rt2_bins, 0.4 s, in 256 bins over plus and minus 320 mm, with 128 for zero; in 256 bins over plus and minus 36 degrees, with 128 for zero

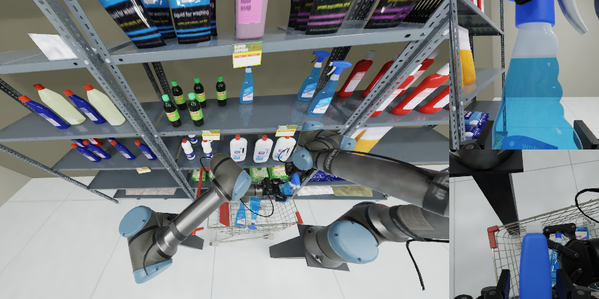R 277 -326 -183, -38 3 -92, 7 100 0, 50. L 273 -332 -300, 7 -100 1, -100 -7 1, 78. Camera -81 -12 479, 65 11 -75, 9 -99 -7

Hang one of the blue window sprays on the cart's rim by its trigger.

0 128 128 128 128 128 128 230 128 128 128 128 128 128 140
